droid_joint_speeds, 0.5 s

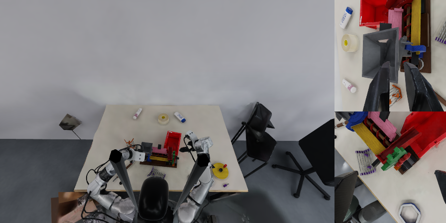R joints -123 -56 87 52 49 63 91, 348 -142 263, 17 60 -78, 68 -64 -35, 82. L joints -88 87 -40 -19 -29 33 -67, 301 121 258, 47 -48 -74, -82 7 -56, 16. Camera -49 -47 1061, 65 3 -76, 6 -100 1

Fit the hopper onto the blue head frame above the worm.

[0.00, 0.00, 0.00, 0.00, 0.00, 0.00, 0.00, 0.00, 0.29, 0.02, 0.25, -0.79, -0.53, 0.49, 0.97, 1.00]
